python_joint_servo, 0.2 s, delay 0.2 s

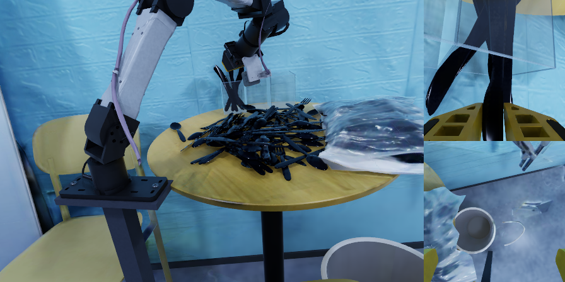R joints -13 76 99 -83 -6 -12, 276 -374 313, 50 0 -87, 1 -100 1, 94. L joints -32 130 114 -60 -51 106, 481 181 136, 54 58 -61, -74 67 -3, 15. Camera -416 -4 283, 88 27 -38, 25 -96 -12
right.servo_j([-0.234, 1.334, 1.723, -1.453, -0.110, -0.211])
right.gripper.move(0.094)
left.servo_j([-0.564, 2.273, 1.992, -1.050, -0.882, 1.844])
left.gripper.move(0.015)

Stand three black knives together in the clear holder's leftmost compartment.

left.servo_j([-0.567, 2.265, 1.983, -1.050, -0.883, 1.838])
left.gripper.move(0.011)
